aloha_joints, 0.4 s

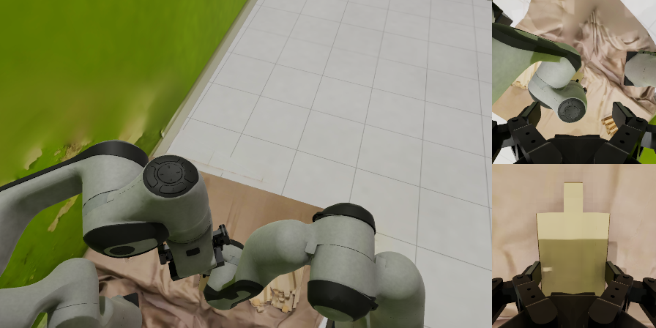R joints 3 25 1 -130 -2 156 34, 170 104 31, 1 0 -100, -10 -100 0, 73. L joints -1 -39 1 -126 -1 85 44, 98 88 506, -4 1 -100, -32 95 2, 85. Camera -91 -14 1173, 54 0 -84, 1 -100 1
[-0.009, -0.678, 0.017, -2.192, -0.018, 1.491, 0.776, 1.00, 0.057, 0.440, 0.025, -2.275, -0.042, 2.720, 0.593, 0.86]

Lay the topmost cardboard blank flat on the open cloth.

[-0.009, -0.678, 0.017, -2.192, -0.018, 1.491, 0.776, 1.00, 0.068, 0.518, 0.028, -2.143, -0.040, 2.661, 0.603, 0.73]
